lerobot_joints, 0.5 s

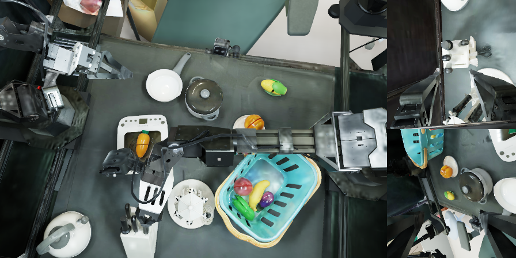R joints 30 -50 49 -32 46 149, -66 -201 268, -2 79 -61, -26 -59 -76, 63. L joints 9 37 -32 40 66 1, 218 -102 176, 62 -27 -73, -77 -4 -64, 52. Camera 159 -2 787, -24 -4 -97, -16 99 -1
{"right_j1.pos": 30.4, "right_j2.pos": -50.2, "right_j3.pos": 49.0, "right_j4.pos": -32.5, "right_j5.pos": 46.4, "right_j6.pos": 149.2, "right_grip.pos": 99, "left_j1.pos": 8.8, "left_j2.pos": 36.7, "left_j3.pos": -32.4, "left_j4.pos": 39.7, "left_j5.pos": 65.6, "left_j6.pos": 0.9, "left_grip.pos": 81}

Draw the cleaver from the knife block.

{"right_j1.pos": 30.5, "right_j2.pos": -49.3, "right_j3.pos": 49.1, "right_j4.pos": -33.1, "right_j5.pos": 46.4, "right_j6.pos": 149.2, "right_grip.pos": 99, "left_j1.pos": 10.5, "left_j2.pos": 37.4, "left_j3.pos": -33.5, "left_j4.pos": 40.2, "left_j5.pos": 63.8, "left_j6.pos": 0.7, "left_grip.pos": 80}
